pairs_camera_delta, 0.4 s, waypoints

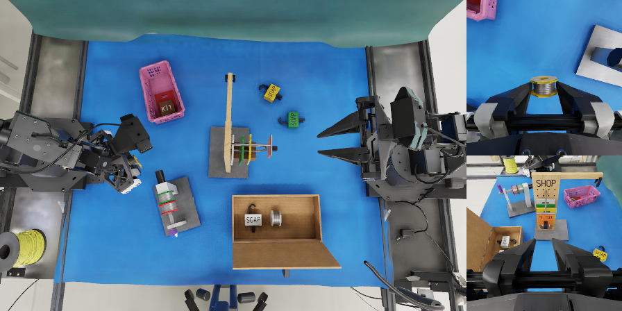R 181 -24 539, -91 7 42, 1 -98 19, 25. L -259 21 710, 19 10 98, 56 81 -19, 37. Camera 771, 1 -19 -98

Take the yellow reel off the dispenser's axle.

R: position x=+0 y=+0 z=+0 grip=-1 | L: position x=+36 y=-34 z=+0 rotation rx=-7.6 ry=-3.9 rz=-2.7 grip=-11
